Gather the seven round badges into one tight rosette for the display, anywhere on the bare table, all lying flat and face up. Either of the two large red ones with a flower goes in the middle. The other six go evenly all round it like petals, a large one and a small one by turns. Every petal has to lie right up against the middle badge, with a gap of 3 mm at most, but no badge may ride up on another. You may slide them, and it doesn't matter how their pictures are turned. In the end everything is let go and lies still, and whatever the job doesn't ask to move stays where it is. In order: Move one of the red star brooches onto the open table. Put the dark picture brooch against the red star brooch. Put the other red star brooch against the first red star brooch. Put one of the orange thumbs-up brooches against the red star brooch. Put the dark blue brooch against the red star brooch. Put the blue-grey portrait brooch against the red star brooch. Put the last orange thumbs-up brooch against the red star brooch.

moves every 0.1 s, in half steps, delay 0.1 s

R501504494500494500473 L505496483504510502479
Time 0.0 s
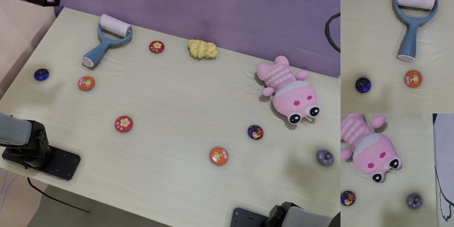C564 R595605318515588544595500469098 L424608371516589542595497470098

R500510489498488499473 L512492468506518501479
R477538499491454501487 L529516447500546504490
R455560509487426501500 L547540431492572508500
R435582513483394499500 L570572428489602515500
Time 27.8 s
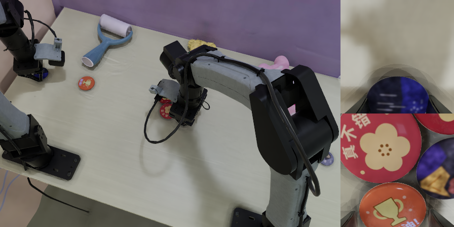C564 R512676333499600501544500590056 L398677369499600504521504402043

R544410508510518507506 L546408520514508502506
R581428478503530503506 L578404505515508500500
R622444459503546503500 L619434466507504499500
R642460454505558504500 L645466443502498496500
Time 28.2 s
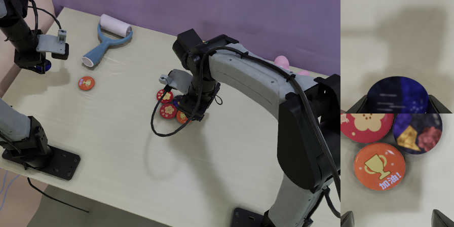C564 R521666332498600503553498585061 L407666368499600506515507401043

R653472453505566504500 L658490431497492497500
R655478449506568502500 L657498428493486495500
R656486441504570502500 L665492451498482495500
R657488435500568500500 L672486465500482496500
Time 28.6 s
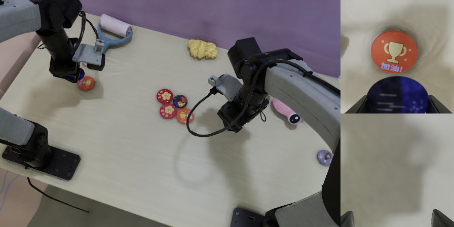C564 R547663322499600503579499561061 L435664358501600505507505400043

R656488437500566500500 L674486464500480496500
R653488438502564501500 L676482461501480494500
R659486449503562499500 L667488466502476490500
R662480459503558497500 L663496477503474488500
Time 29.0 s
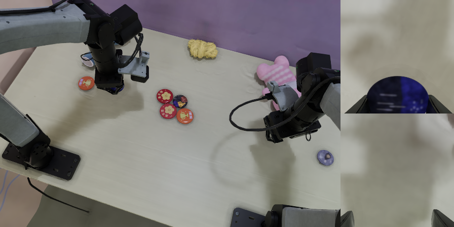C564 R574663313500600503597499522061 L464665350502600502507502400043

R659488464503552497500 L635510480502478490500
R657492470506548496500 L613518481501482492500
R627500474504536495500 L558532477498486499500
R601502483507526494500 L519542476496490505500
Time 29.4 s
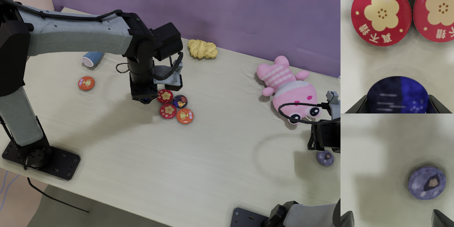C564 R600664304501600502599499487061 L483669345503600502514502401043

R549520482501512498500 L503530482497494503500
R514538478496504505500 L500522485
R497534481496498505500 L505512489
R495526482496498505500 L506508492
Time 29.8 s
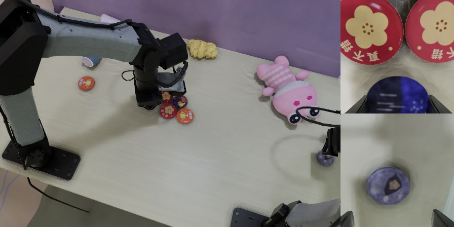C564 R607669301501600502598499478061 L485674344501600501517501401043

R496510498499496502500 L502506490
R492506508500492500500 L502504490
R493504506500492500500 L502504490
R495502502 L502502490
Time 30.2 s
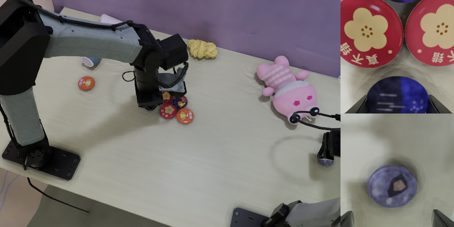C564 R606671301500600500598500479061 L485675344501600501518501402043

L502502490
L501502492
L502500496
hold
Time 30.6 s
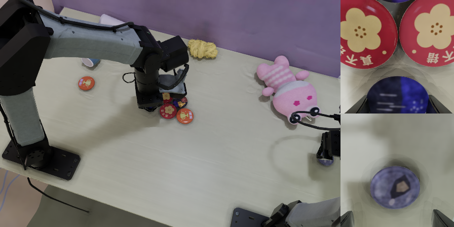C564 R606671301500600500598500480061 L485675343501600501517501401043

hold
R502508505 L503508497
R505518509 L506514496497502501500
R504528506 L504518495
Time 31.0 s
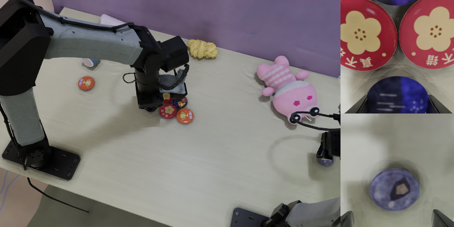C564 R606672302501600501598499481061 L486675343501600501517501401043

R501532503 L503516497
R500526500 L504508500
R498520499 L503504499
R498512499
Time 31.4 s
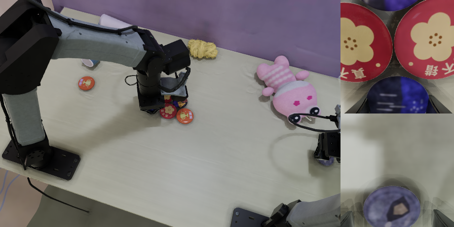C564 R607676303501600501598500481061 L486678342501600500517500401043

R498508499
R500504500
R499504497
hold
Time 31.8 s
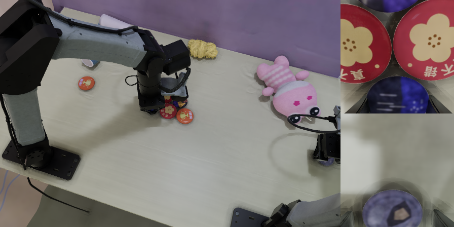C564 R607678302500600501598500482061 L486678342501600500516500401043

hold
hold
hold
R500500500500502500478 L500500500500500500514
R502500501500502500478 L500500500500500500506
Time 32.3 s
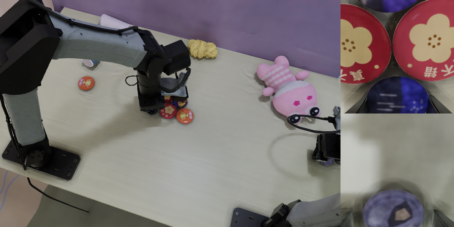C564 R607678302500600500598500482056 L486678342500600500516500401046

R508480508507502494489 L500478504504500495500
R513458514514500488500 L498454510507498488500
R519434521515500485500 L504428521509494484500
R523414527517500486500 L512404533512492481500
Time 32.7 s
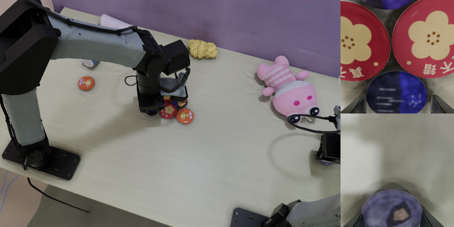C564 R607676303502600502598499482043 L486677342502600500516500401049

R490408528513502490506 L469412532507484490519
R456406531512502492500 L425424533503476497519
R397438521507504499500 L377438543503462497509
R362468512501510503500 L352454550503456497500
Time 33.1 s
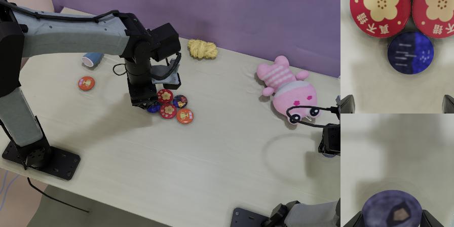C564 R601666305504600505599497485043 L478667345503600501524501403067

R342488508499514506500 L337470554503452497500
R342496508499520506500 L337480554505452498500
R349488533503524503500 L351488553505458498500
R349482548503528503500 L366494553507464499500
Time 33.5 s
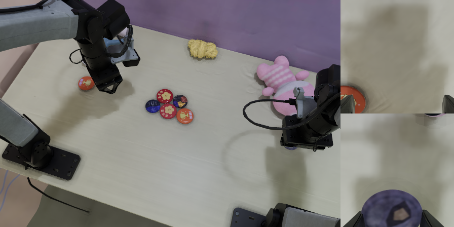C564 R574664309501600505600500491043 L451664354503600503553501415068

R345482551505530504500 L395514537502476501500
R341480556507530505500 L416532523497486503500
R341480545507530505500 L451534512497496503500
R340482542506530507500 L473532506
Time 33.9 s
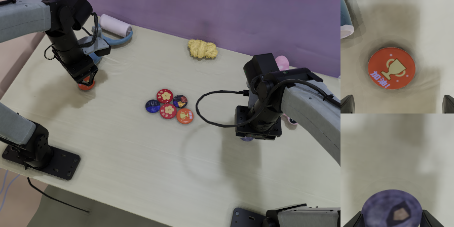C564 R547664314499600502599501489043 L435667360501600502567501426068

R341482536504528506500 L487520501
R342484534502526505500 L488510502
R348492535500524504500 L497506501500504500500
R357498534500522504500 L504504500500506500500
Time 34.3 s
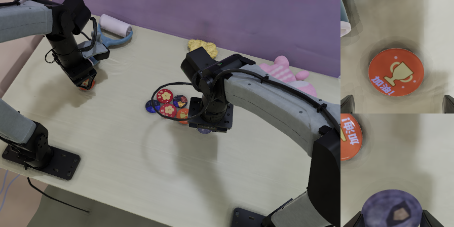C564 R519664319498600502599502485043 L433671359501600501566500425068

R387508534504520506500 L503502499500506500500
R411514535505516509500
R457528519501514503500
R488540503496510498500
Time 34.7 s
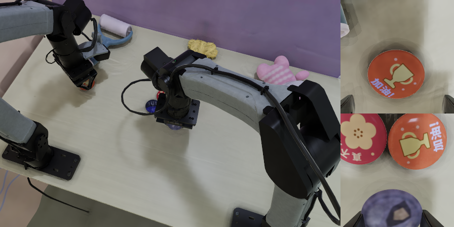C564 R503669323498600501598502479043 L434672359501600501566500425068

R500528496496508498500
R502520494496506498500
R498510499
R497508501
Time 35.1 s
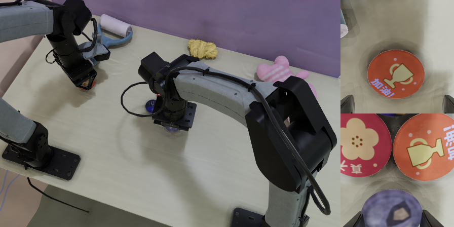C564 R502674323499600500597501477043 L434672359501600501565500424068

R497504501
hold
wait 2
R498506504 L501508503
R497514507 L502518505
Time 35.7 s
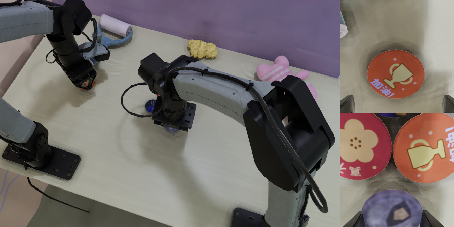C564 R502674323499600500597501477043 L434672360501600501565500424068

R497514507 L501528503
R499512506 L500534500
R499506506 L498530495
R498504506 L498524495
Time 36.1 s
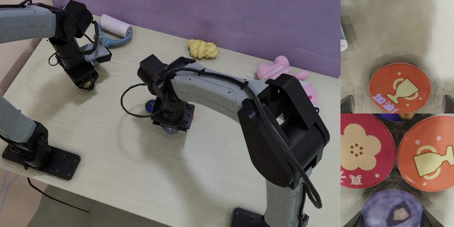C564 R501677324499600500597500476043 L434676361501600503565501424068

R498502504 L499516497
R498500504 L499514497
R498498504 L499510497
R498498504 L497508497
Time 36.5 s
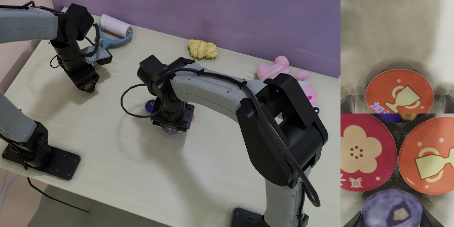C564 R501677324500600500597500476043 L434678361501600502565501424068

R498498504 L499506497
R498498504 L499506497
R498498504 L499506497
R498498504 L499504497
R498498504
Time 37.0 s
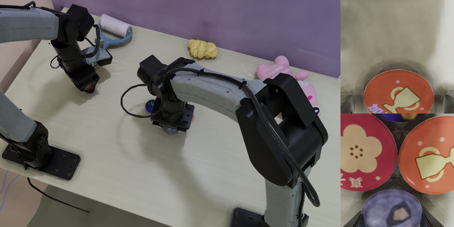C564 R501677324499600499597500476043 L434678360501600501565500424068

R498498504
R498496504
R498496504
R498496504
R498496504
R498496504
R498496504
hold
R502500501500502500500
R506502502
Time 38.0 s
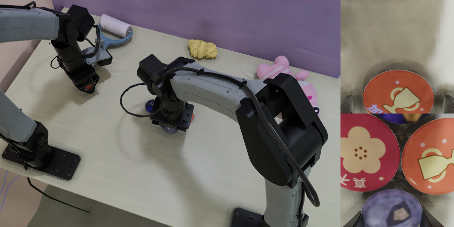C564 R501677324499600500597501476043 L434678360501600501565500424068

R506502502
R506502502
R504502500
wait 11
R502502496
hold
hold
hold
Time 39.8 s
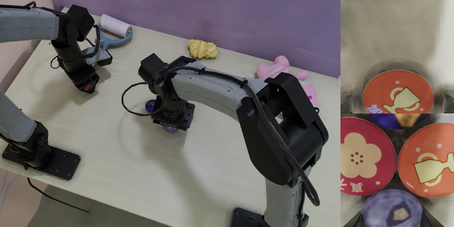C564 R501677325499600500597501475043 L434678360501600501565500424068

hold
R500500500500500500514 L500500500500500500477
R500500500500500500506 L500502500500500500477
R490474493507498505500 L502480510510500498489
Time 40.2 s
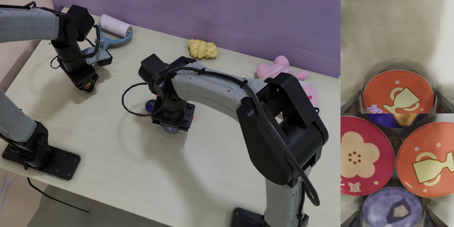C564 R501677324499600500597501475050 L434678360501600501565500424053

R480450487511494509500 L505458518518500495495
R478422501514496513500 L510436526520500493495
R475398518516498513500 L514420534522500494495
R525412502508510506526 L537412516516500494505
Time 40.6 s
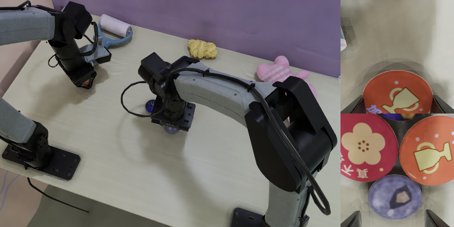C564 R501673324497600502597504476050 L434674361502600505565502424049

R572426485502520501526 L560406498516498494500
R619440466500534500513 L598418466513496490500
R647454461500544500500 L623434448511492490500
R648466459500544500500 L636464432502486494500
